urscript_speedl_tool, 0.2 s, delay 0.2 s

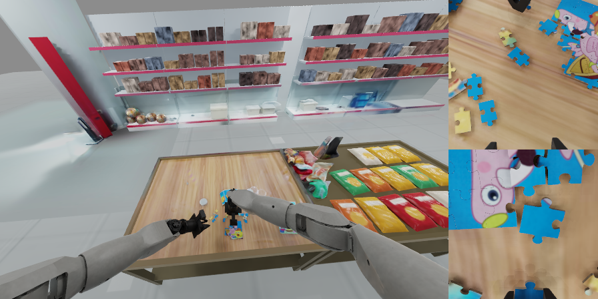R 24 902 419, 0 100 1, -100 0 3, 15. L -133 836 333, 68 64 35, 46 -1 -89, 29. Base. Camera 926, -2 64 77, 100 4 0

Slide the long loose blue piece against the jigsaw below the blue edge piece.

speedl(in_tool([0.078, 0.062, 0.003, -0.02, 0.00, 0.09]), a=5) # right
rq_move(255) # right
speedl(in_tool([0.000, 0.000, 0.000, 0.00, 0.00, 0.00]), a=5) # left
rq_move(170) # left
set_base([0.000, 0.000, 0.00])
